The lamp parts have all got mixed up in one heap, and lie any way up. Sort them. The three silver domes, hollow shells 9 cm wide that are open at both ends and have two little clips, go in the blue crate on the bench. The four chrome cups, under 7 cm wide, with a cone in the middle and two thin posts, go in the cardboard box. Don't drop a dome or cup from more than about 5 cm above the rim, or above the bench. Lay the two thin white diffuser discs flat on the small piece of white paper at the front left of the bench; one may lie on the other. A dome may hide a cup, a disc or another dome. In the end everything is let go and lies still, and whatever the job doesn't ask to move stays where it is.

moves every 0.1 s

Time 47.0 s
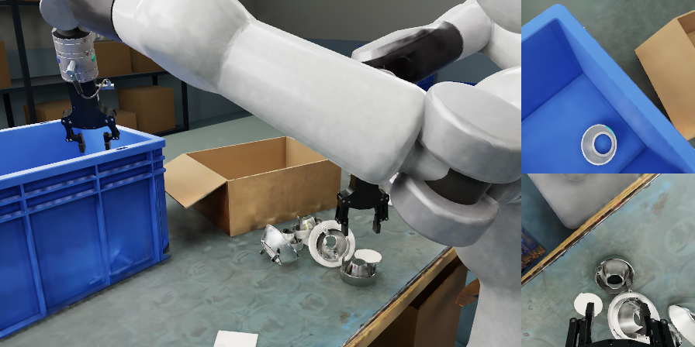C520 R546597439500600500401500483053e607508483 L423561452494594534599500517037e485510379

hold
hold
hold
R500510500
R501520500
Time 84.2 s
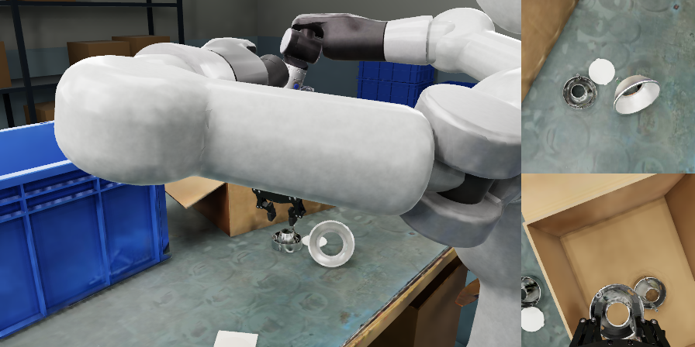C520 R501585514467594495482498598034e592518479 L511591440515596523585499448035e477519350

R500512499497503501524 L534500541491504510500
R501505498498501500524 L532500536492504508500
R500501500500500500520 L521500525494502506500e529471547
R500501499500500500505 L513500517496502504500e524478531
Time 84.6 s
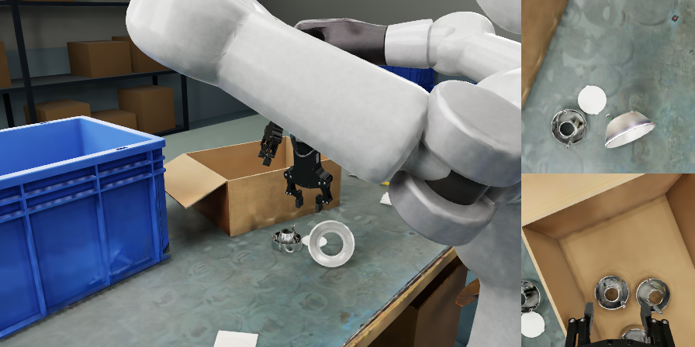C520 R502587514466594494483500599055e593519480 L523591451508599513583500445034e485505375

L504500509499501503500
L500500503
hold
hold
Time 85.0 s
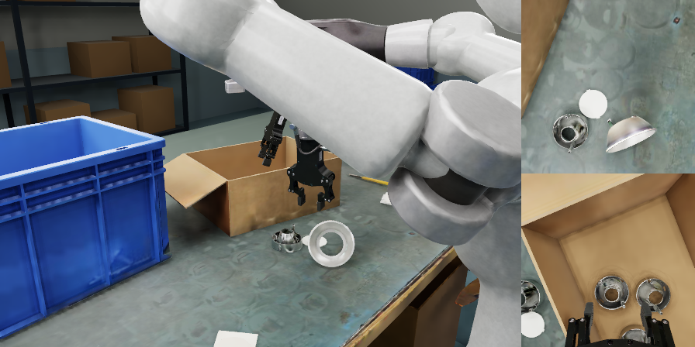C520 R502587514466594495483500599055e593519480 L524591454507599512583501444034e488503378

hold
L499512502
L500524503
L503534502
L503538503e507505516
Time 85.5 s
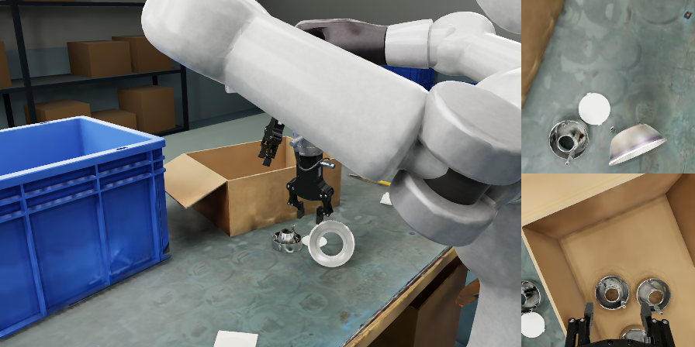C520 R502587514466594494483500599055e593519480 L524601455506599513583502444034e488507382

L503535502e510500516
L499528502
L500520502
L501515501
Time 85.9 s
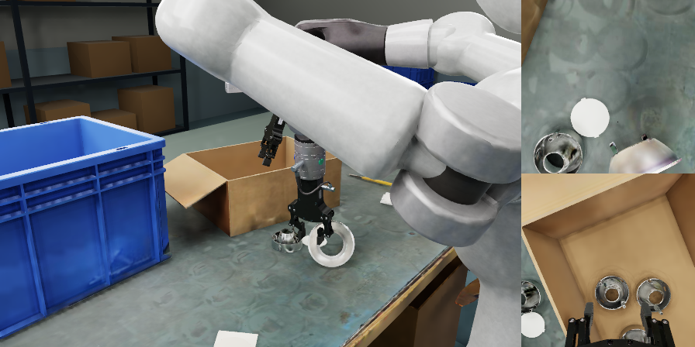C520 R502587514466594494483500599055e593519480 L525610456506599512583502444034e490508387

L500507501500500500466e507494506
L499503500500500500466e507491504
L498499500500500501479
L500500500499500500496
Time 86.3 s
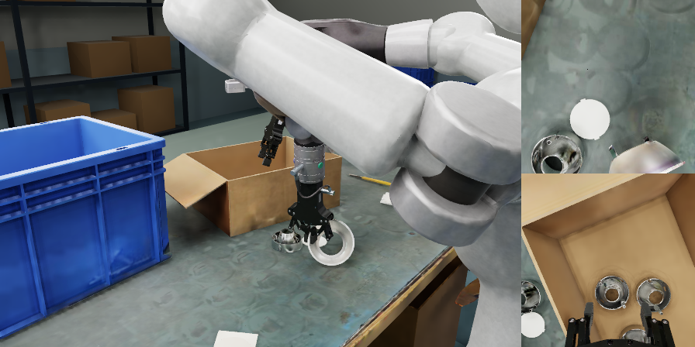C520 R502587514466594494483500599055e593519480 L525612456506599512583501444005e492506388

hold
hold
L499492500
L499484500
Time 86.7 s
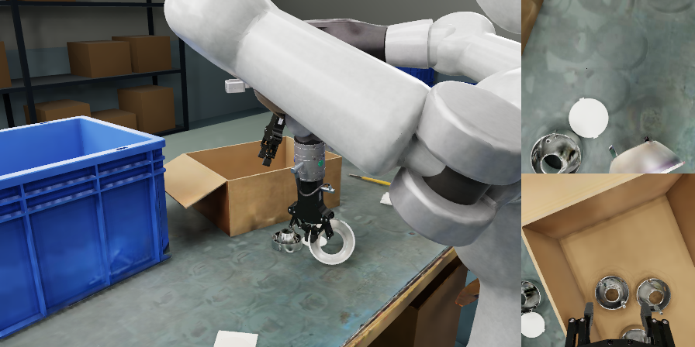C520 R502587514466594494483500599055e593519480 L525611456507599511583501444005e492506388

L499468502
L500456501
L499470503e509477491
L499489503e507487497
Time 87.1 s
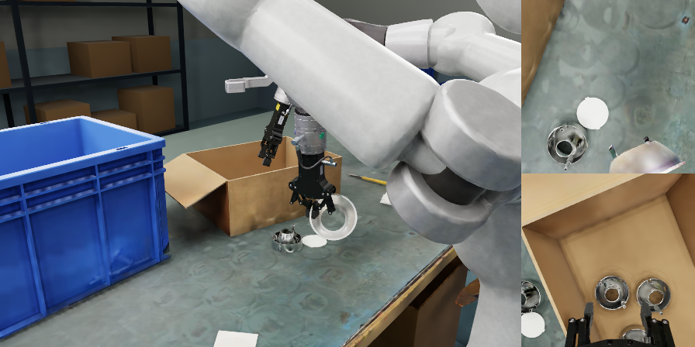C520 R502587514466594494483500599055e593519480 L525598456507599511583501444005e494498384

hold
hold
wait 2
L494491499501499501496
L488481499502498501496
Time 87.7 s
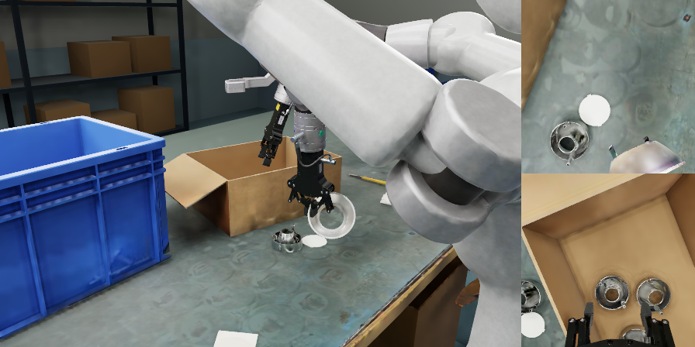C520 R502587514466594494483500599055e593519480 L523596456506599512583502445005e495496382

L476464500504497501496
L467452500504497502496e504475470
L458446500505496502496e506474467
L453445501506495503496
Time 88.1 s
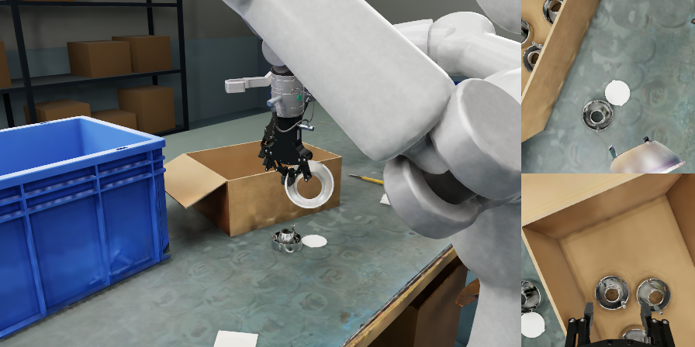C520 R502587514466594494483500599055e593519480 L510578455503599516585506448005e496488371

L449447501507495503496
L449450500506495502496
R502493493500499498500 L446453499506495502496
R504486487500498496500 L443456499506495503496e494502482
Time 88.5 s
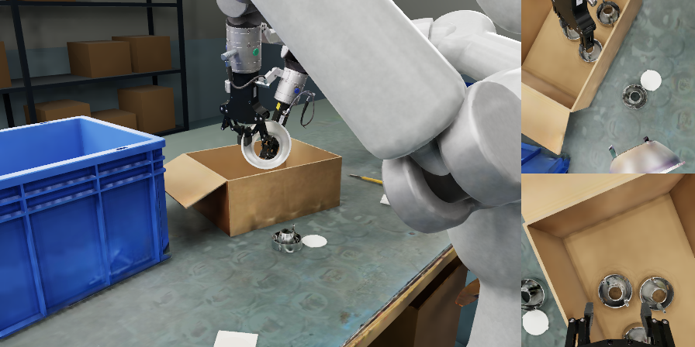C520 R502586512468595493483501598055e593518479 L488558454498597524587514454005e497483361

R507482472501497494500 L440460498507494503496e488508484
R510482458502496491500 L441464499508493502496
R512489449502495490500 L439470499508494503496
R513498446502495490500 L435473498508494504496
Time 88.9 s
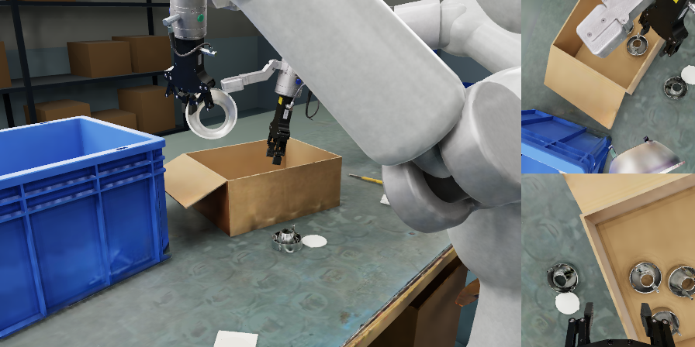C520 R508582495481598494479502598055e595509477 L464544453490594533590523462005e494486357

R513513445502494490500 L433480496506494503496e483519500
R512521448502494490500 L431486496505495503496e481523506
R511528457501495490500e486498489 L434499498505496500496
R508532466500496491500e482502487 L432506497503495501496
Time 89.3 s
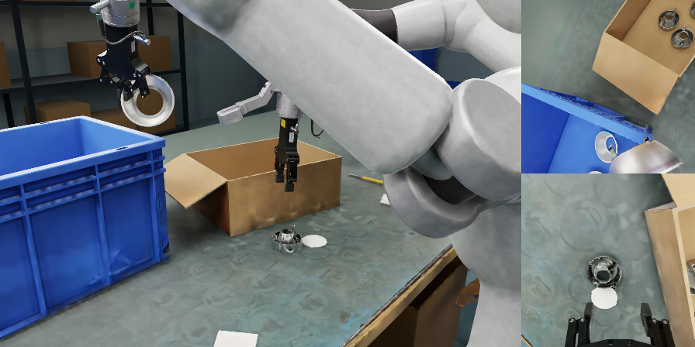C520 R513590475495600495473503596055e592507474 L436539451485591539591529470005e488494361

R506526482502497493500 L436523496502495501496
R504519489501498495500 L442536497502496501496
R502511495 L459546497502496501496
R501505499e496495493 L475550499502496501496e484530495
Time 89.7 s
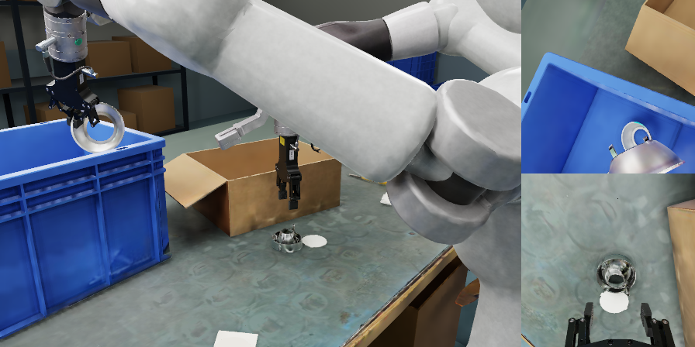C520 R514597471501600496471504596055e588509471 L415553450479589541591532476005e484504367

Re497492492 L489539498e486523490
R500498504 L497527499502499498496
R499499502 L499512500501499500534
L499505499501499500534
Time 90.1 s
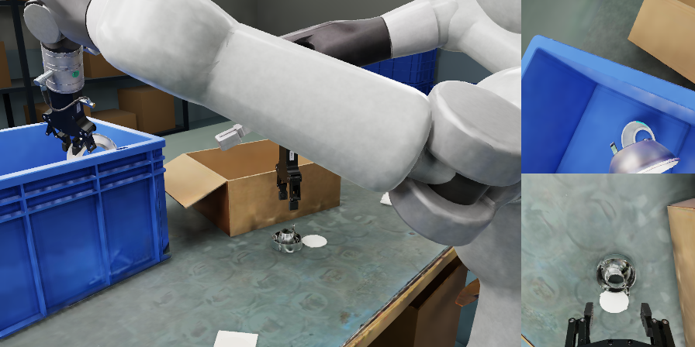C520 R514597471501600496471504596055e588507470 L413562449479589542592532478021e480509365

L499500500501500500525
L499500499500500500507
hold
hold
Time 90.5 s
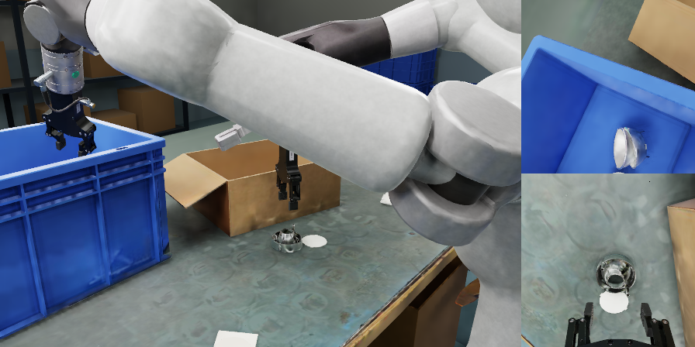C520 R514597471501600496471504596055e588507469 L413562449479588542592532478037e480509364

hold
hold
hold
hold
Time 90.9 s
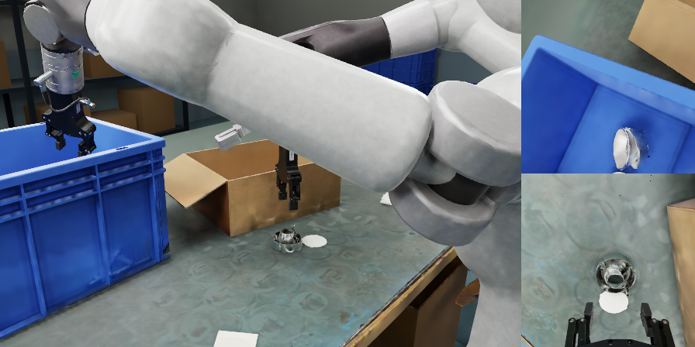C520 R514597472501600496471504596055e588507469 L413562449479588542592532478037e480509364

hold
hold
R500510499
R500520499
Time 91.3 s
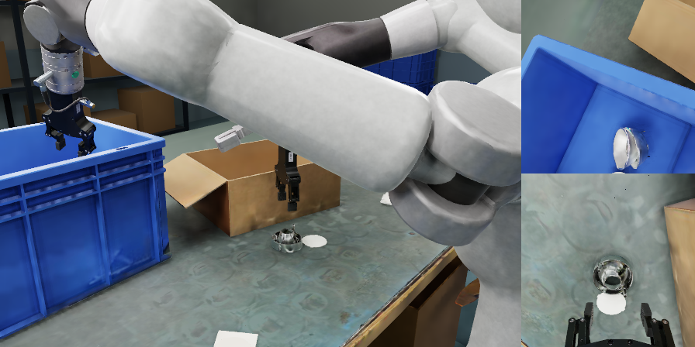C520 R514598472501600498471502596055e587507470 L413562449479588542592532478037e480509364

R502530496
R502534496
R502531496
R502526496
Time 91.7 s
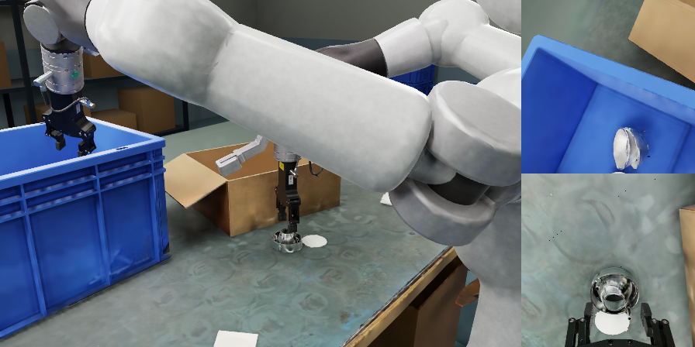C520 R514611472501600498470503595055e586515472 L413562449479588542592532478037e480509364

R501519497
R501514497
R500507498499500500460e498501499
R500503498499500500460e499498498
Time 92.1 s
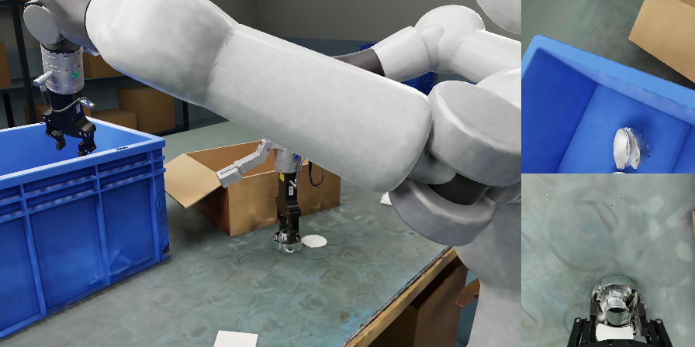C520 R514615471501600496470504595044e585517473 L413562449479588542592532478037e480509364

R501500500500500500460
R500500500500500500467
R500500500500500500467
R500500500500500500467
R500492500
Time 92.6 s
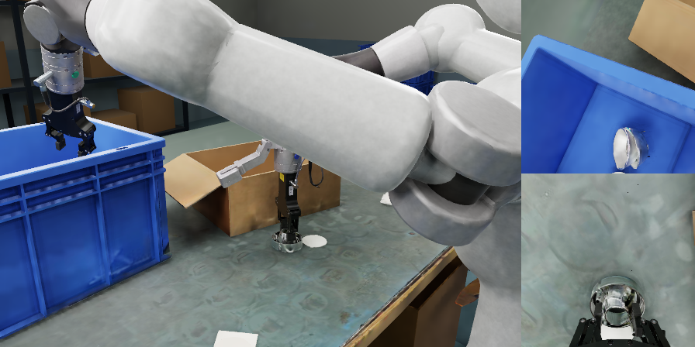C520 R514615471501600496470504595034e585517472 L413562449479588542592532478037e480509364

R500484500
R500468501
R500457501
R499470503
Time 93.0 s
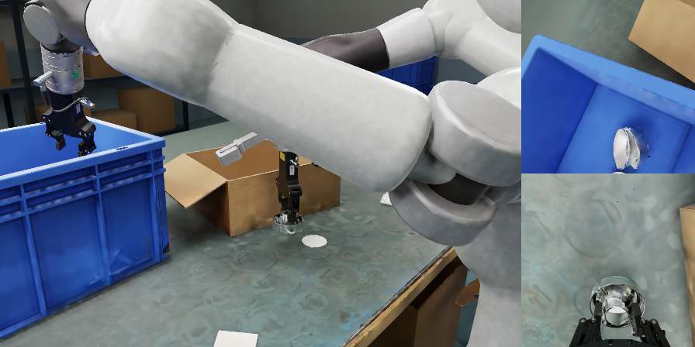C520 R514603470501600496470504595034e587510470 L413562449479588542592532478037e480509364

R499490503
hold
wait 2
R502490504500502501490 L508492501499501499500
R502480509500503502490 L515485503498502499500
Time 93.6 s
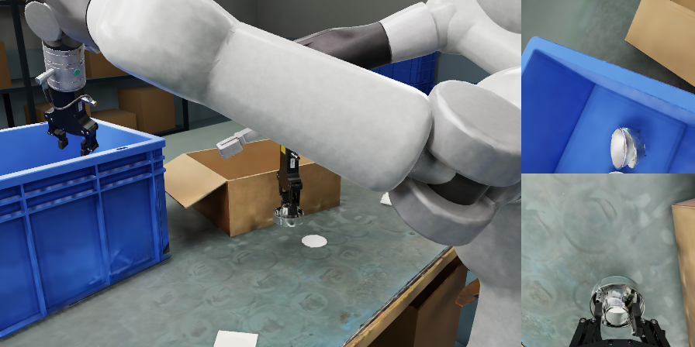C520 R515600472500600496472504596034e588507470 L415560450480589541592531477037e481508364

R501461521500505505490 L530475507497503500500
R502449529501507507490 L542470508495505500500
R503446542501509508490 L553473511494506499500
R505448547501509508490 L558479512494506499500
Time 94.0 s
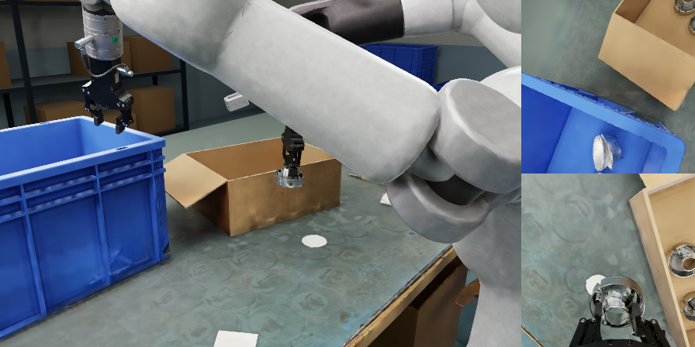C520 R516581484491600496481502598034e596500472 L433551453485592535591527469037e485500364

R506461558501509509490 L561492512494507499508
R506472564501509509490 L561501512494506500508
R509493568500510508490 L561513512494506499511
R509509567500509507490 L560519513494507499507
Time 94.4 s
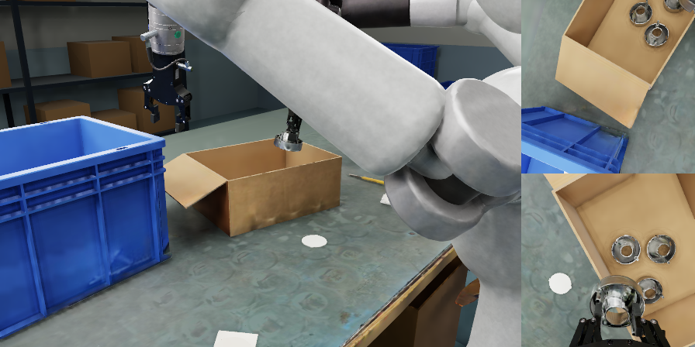C520 R517572510478598499493499600034e602501476 L458553459489595528588522459049e488495366

R511525565499509507490 L556527511494507499510
R509532562499509507490e504542524 L556532510494507499507
R509535554499509506490e501543521 L554536509493506498510e508500520
R506534543497508507490 L553537510493506498507e510501525
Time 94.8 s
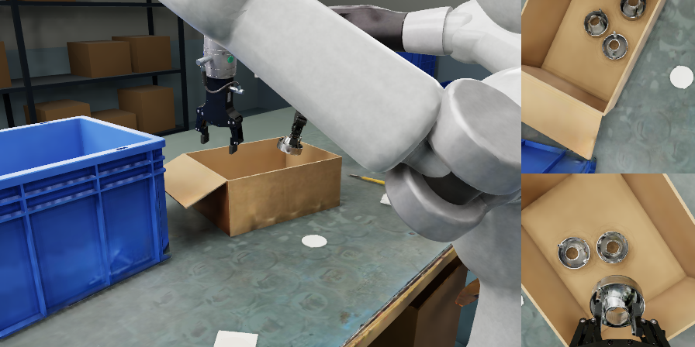C520 R520582535469595502505499600034e602515484 L481566464494598521585516450060e490496373

R505523532499505504490 L549539508493506500510
R504515522499504502490 L550541508493507499507
R500508508500501501524 L552541508493507498500
R500505503500500500524 L552541508493506498500
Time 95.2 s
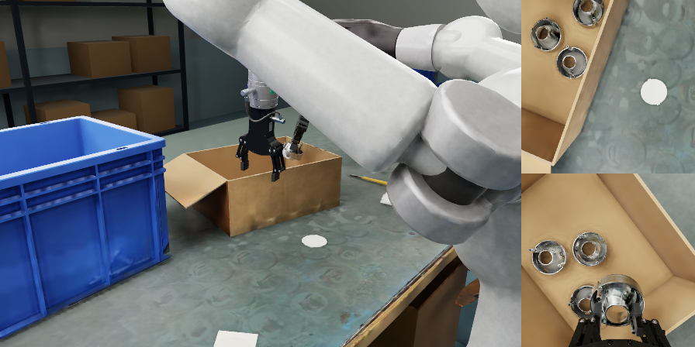C520 R521587543466594503509500600043e599522484 L501582468497599512580510441068e494501385

R500501499499500500520 L552540509493506499500e519513536
R500502500500500500505 L552539509493507499500e523513537
R502491499 L546533508494506500500
R504477500 L542529507494505499500
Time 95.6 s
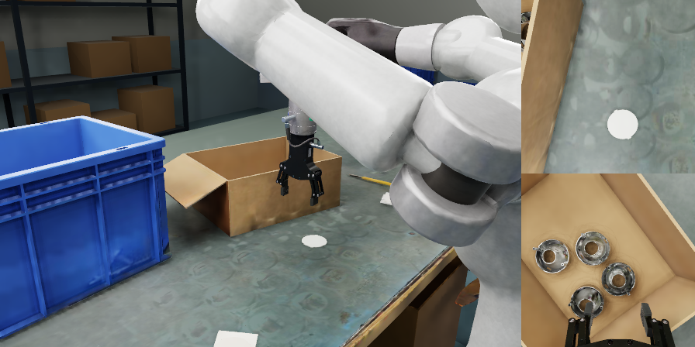C520 R522585542466594502508501600055e599521484 L521596472499600503575503434068e501506398

R507458501 L531520506496503499500
R509448501 L520513503498502499500
R505465502 L508505502e509498506
R500488503 L503502501e507495502
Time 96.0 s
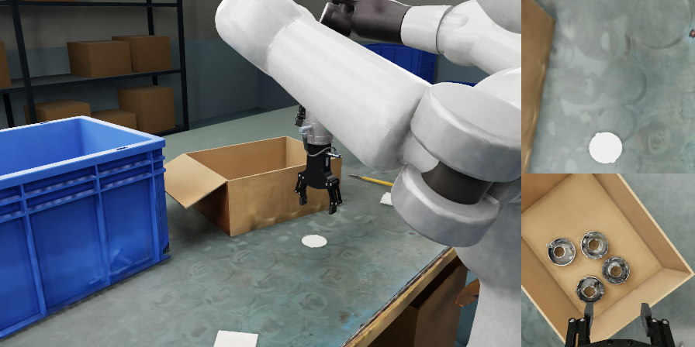C520 R524570542466594503509500600055e600515483 L529601473501600500573499432068e506509404

L497499501
Re502504503 L498500500
R500502499e503503503
R497501497
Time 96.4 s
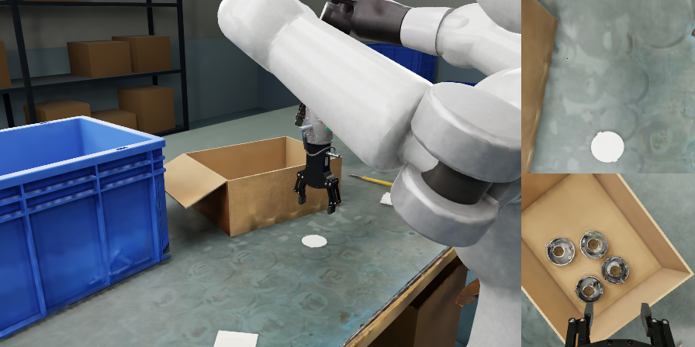C520 R524570542466594503509500600055e600516483 L529601474501600500573500432068e506508404

hold
hold
R500502499
R500502499
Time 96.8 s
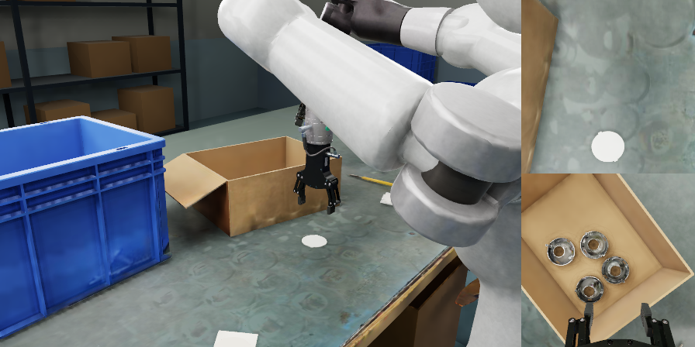C520 R524570542466594503509500600055e600516483 L529601474501600500573500432068e506508404

hold
hold
hold
L500511500
L500522500
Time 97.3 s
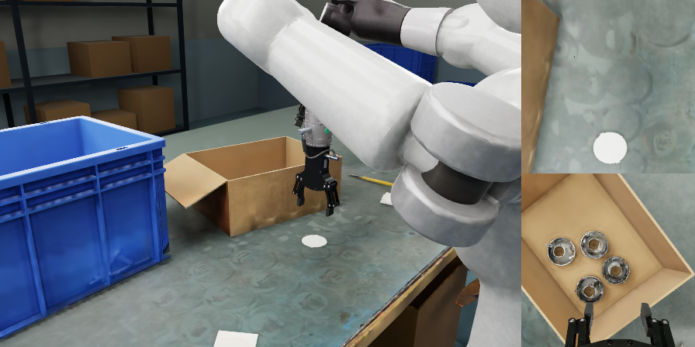C520 R524571542466594503509500600055e600516483 L528604474500600501573501432068e506510404

L501533498
L501537499
L501533499
L502527499
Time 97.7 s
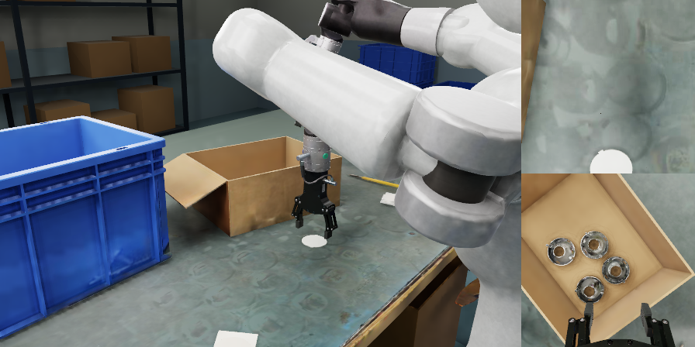C520 R524571542466594503509500600055e600516483 L528616474500600501573500432068e504518407

L502519499
L501513499
L501508500e505500503
L501506500e506497503
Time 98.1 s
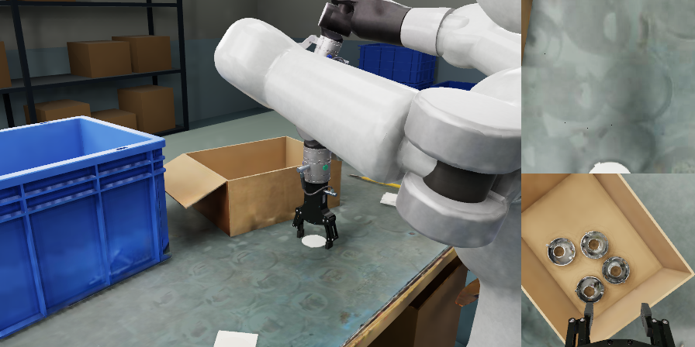C520 R524571542466594503509500600055e600516483 L529622474501600500574499432068e505521408

L499502500500500501478
L499501500500500501478
L499501500499500501486
L499502499499501500494
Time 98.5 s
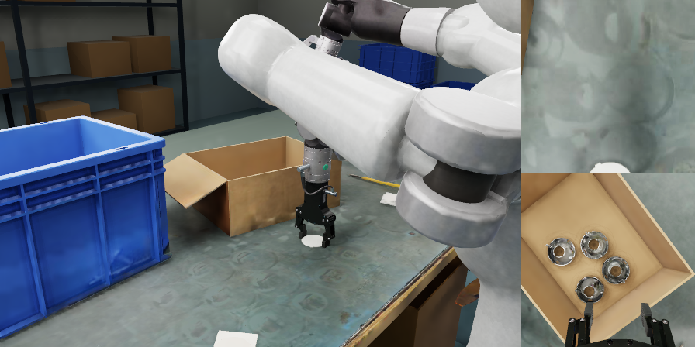C520 R524571542466594503509500600055e600516483 L529621474501600500574500432053e506520408

L500502499500501500494
L500502499500500500494
L500496499500500500505
L500490499
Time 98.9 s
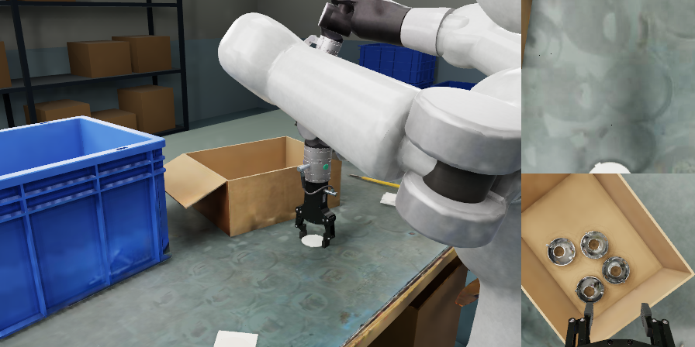C520 R524571542466594503509500600055e600516483 L529621474500600500573500432053e506520408

L499482500
L500478501
L500486501
L500495500
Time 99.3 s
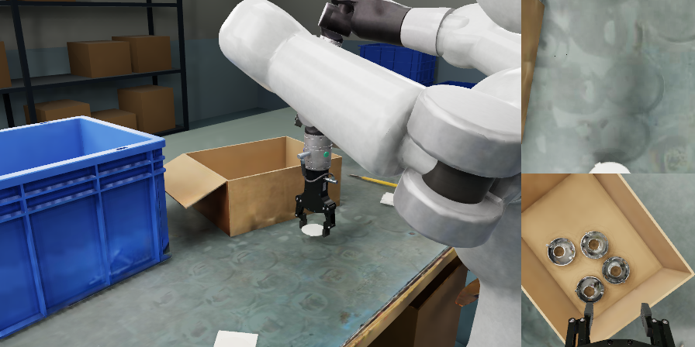C520 R524571542466594503509500600055e600516483 L528615474500600500573500432053e506515407

hold
hold
hold
L496497491
L491495482
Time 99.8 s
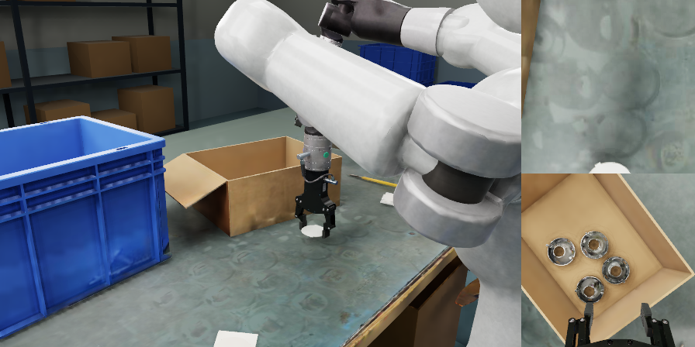C520 R524571542466594503509500600055e600516483 L528614471500600500573500432053e503514404

L483493467
L478491455
L474491447
L473492445500501500500e475476453
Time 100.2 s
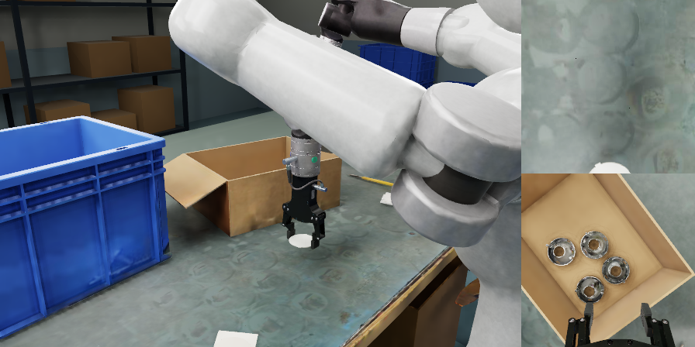C520 R524571542466594503509500600055e600516483 L520611455500600500573500431053e493510391

L471495443e480477450
L470496443
L471499443
L472501443500501500500
